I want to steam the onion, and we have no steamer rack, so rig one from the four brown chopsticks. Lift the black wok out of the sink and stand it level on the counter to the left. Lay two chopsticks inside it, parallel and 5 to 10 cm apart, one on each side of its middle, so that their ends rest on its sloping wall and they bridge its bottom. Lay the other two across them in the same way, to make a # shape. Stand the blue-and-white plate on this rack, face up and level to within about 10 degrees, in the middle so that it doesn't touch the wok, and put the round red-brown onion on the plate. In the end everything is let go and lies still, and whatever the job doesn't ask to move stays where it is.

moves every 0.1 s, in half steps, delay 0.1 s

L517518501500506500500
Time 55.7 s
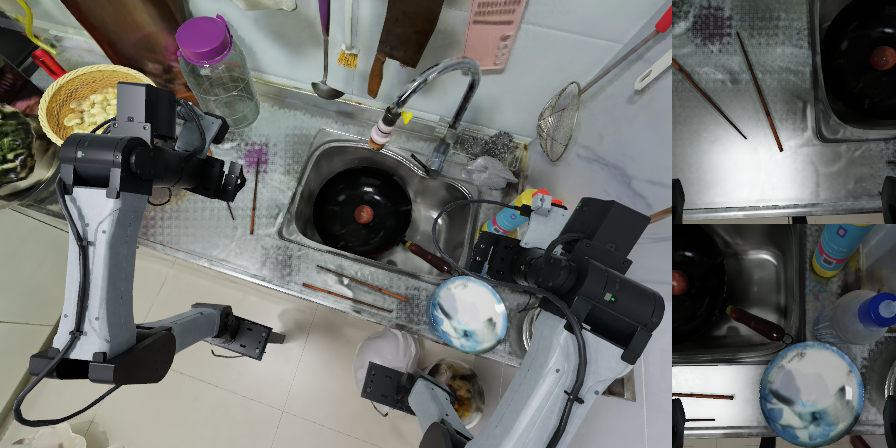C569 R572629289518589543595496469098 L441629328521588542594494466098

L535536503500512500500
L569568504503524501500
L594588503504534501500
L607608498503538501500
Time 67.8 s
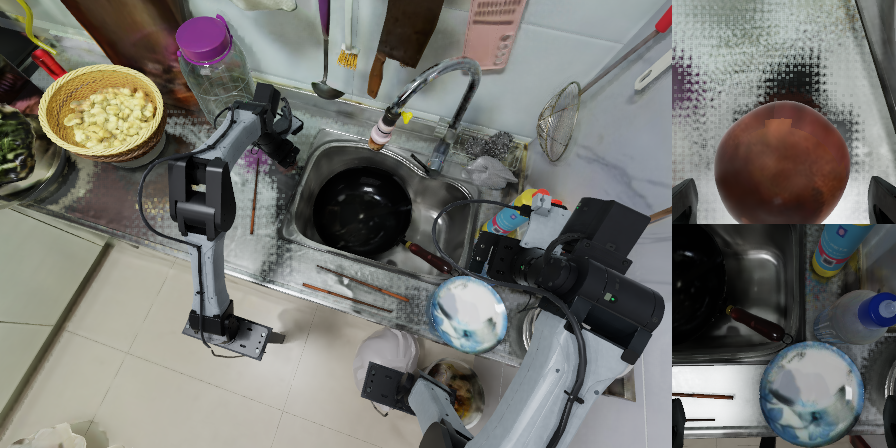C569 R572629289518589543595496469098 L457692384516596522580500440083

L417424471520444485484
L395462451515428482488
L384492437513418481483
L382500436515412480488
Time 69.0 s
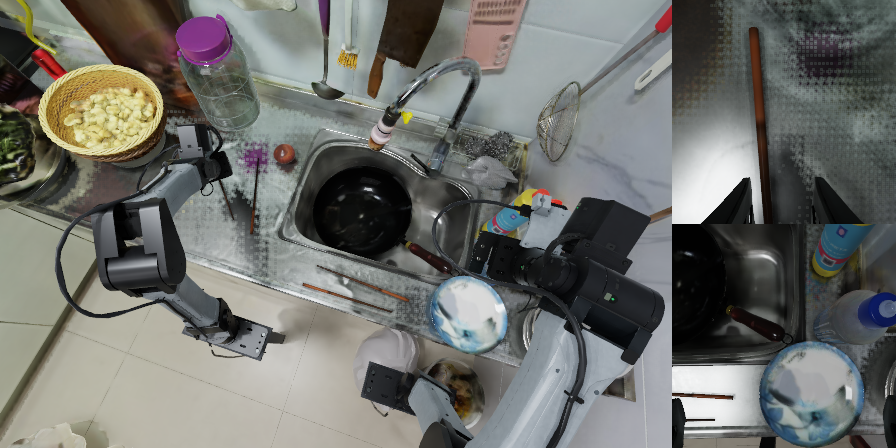C569 R572629289518589543595496469098 L412689367488582556594492533031

L494494483504490499500
L497492484504492499500
L497492484504494499500
L499492484504494499500
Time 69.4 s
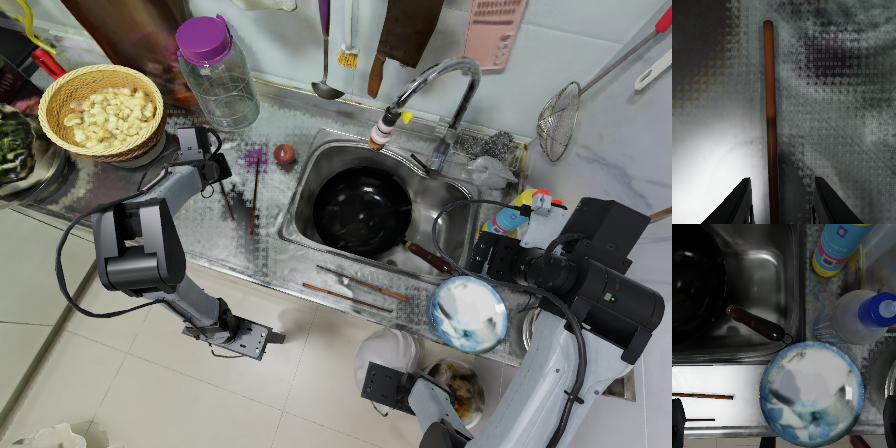C569 R572629289518589543595496469098 L411690366486582556593491536031

L499492490
L498496494
hold
hold
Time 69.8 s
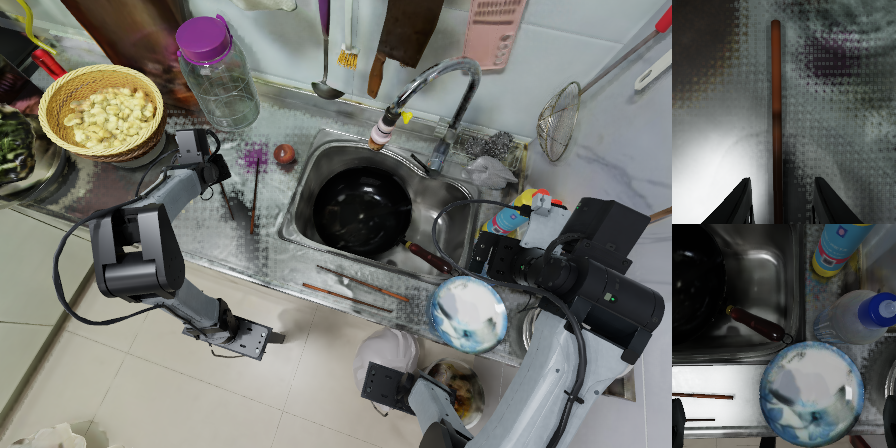C569 R572629289518589543595496469098 L411689365485581557592490538031

hold
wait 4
L502508499498500501495
L504514499496500499495
L504518499
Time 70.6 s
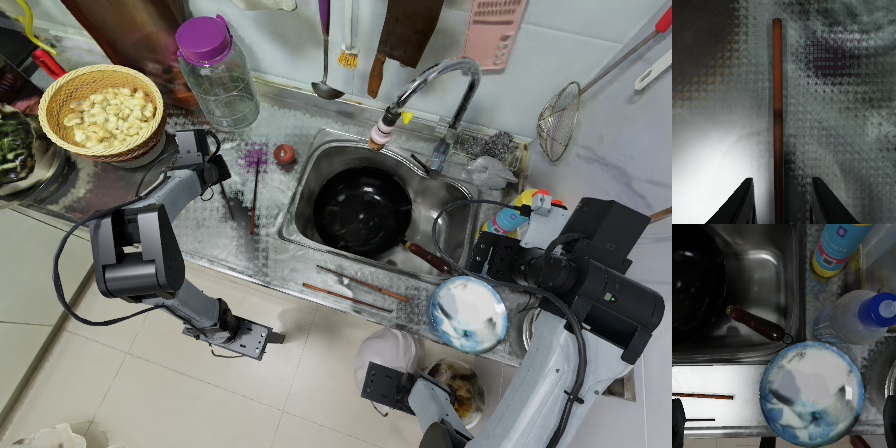C569 R572629289518589543595496469098 L411689365485581557592490539028

L504522499494500500500
L505528496491500499500
L505532496489500499500
L505538496489500499500
L505542496487502498500
L507542496487502498500
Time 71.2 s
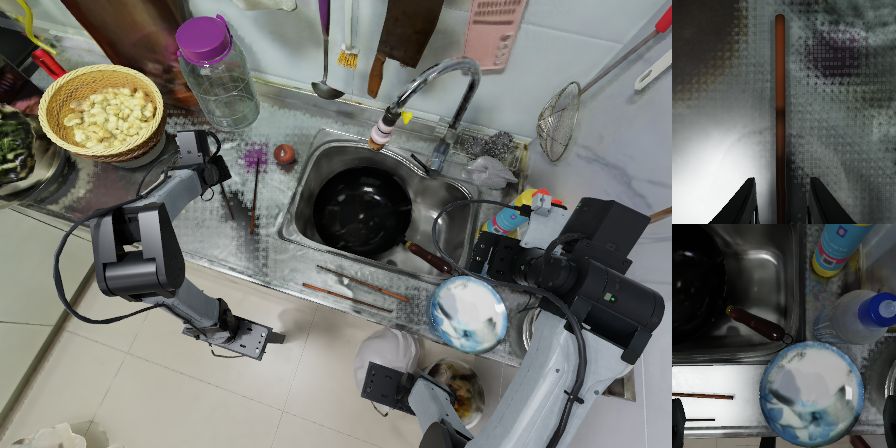C569 R572629289518589543595496469098 L411690364484581556591491539026

L507540496489502497500
L507540496489502497500
L507540496489502497500
L506542494487502498500
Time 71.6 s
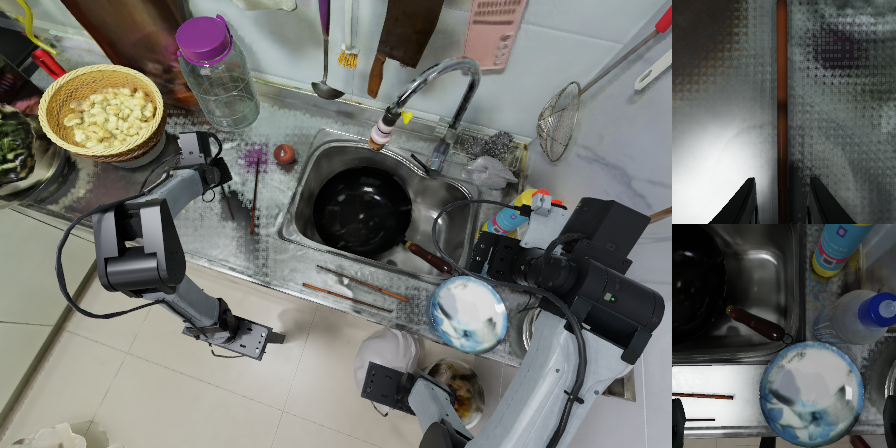C569 R572629289518589543595496469098 L411693364484583554591492540026

L506542494487502498500
L506540494489502497500
L506540494489502497500
L506540494489502497500
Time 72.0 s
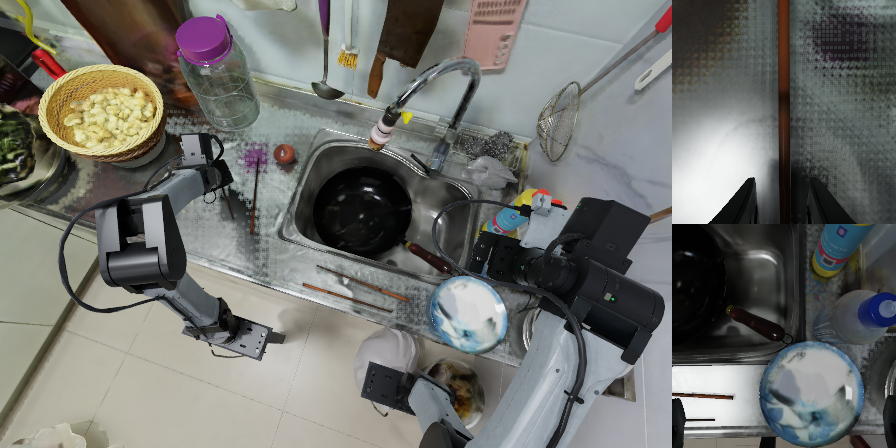C569 R572629289518589543595496469098 L411695363485584552591492540026

L506542492487502498500
L508542491487502498500
L508542491487502498500
L508542491487502498500
